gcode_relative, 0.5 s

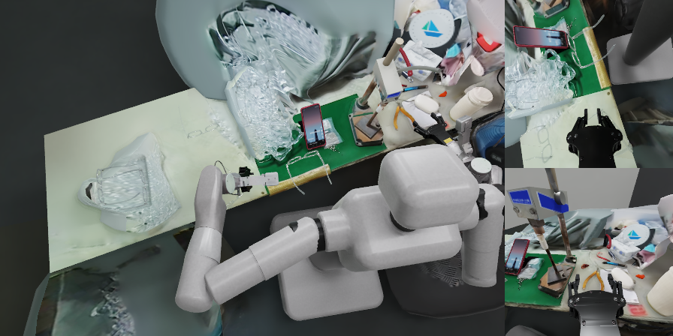R 358 -345 140, 93 24 -29, 25 -97 2, 70. L 269 325 99, 25 -42 -87, -95 7 -31, 23. Camera -80 381 1333, 30 -5 -95, -18 -98 0

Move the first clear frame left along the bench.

T2 G91 G1 X-58.3 Y74.3 Z-19.0 A3.4 B15.8 C31.5 S23.8
